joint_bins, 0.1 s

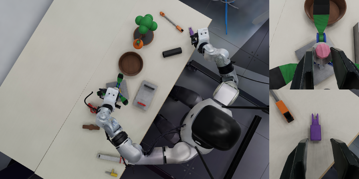R joints 6 -28 -41 -26 71 65 -46, 202 -375 36, 53 -47 -71, -67 -74 -1, 32. L joints -82 54 -63 33 -44 22 -64, 382 96 126, 17 -69 -70, -97 -24 1, 19. Camera 293 65 1083, 2 -3 -100, -83 -56 0

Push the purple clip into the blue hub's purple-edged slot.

128 128 128 128 128 128 128 99 128 128 128 128 128 128 128 23
